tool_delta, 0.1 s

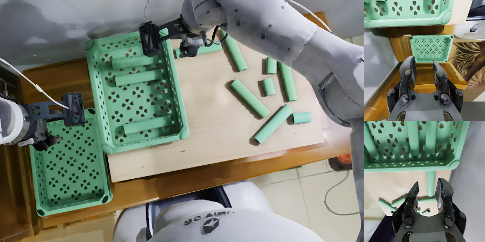R 0 820 319, -23 97 -5, -20 0 98, 42. L -295 785 101, 21 98 4, 20 0 -98, 40. Camera 1153, 0 99 15, 100 0 0

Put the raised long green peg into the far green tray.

R453515501499500501499 L500500500500500500501
